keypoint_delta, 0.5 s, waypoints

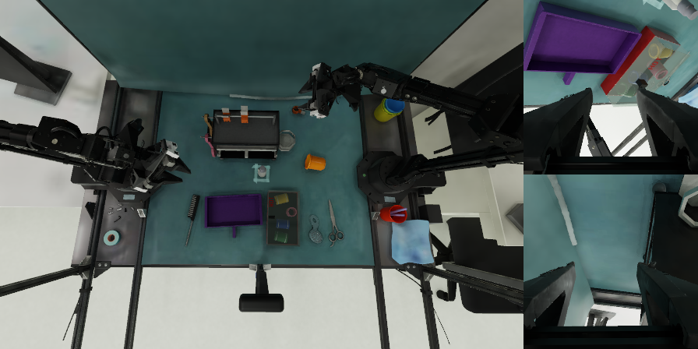R 139 606 383, -54 82 16, -7 15 -99, 46. L -216 562 118, 58 81 -9, 72 -45 53, 34. Camera 783, 1 98 21, 100 -1 0

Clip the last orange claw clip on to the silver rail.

R537590530557515524552528518 L500500500503498502496502497
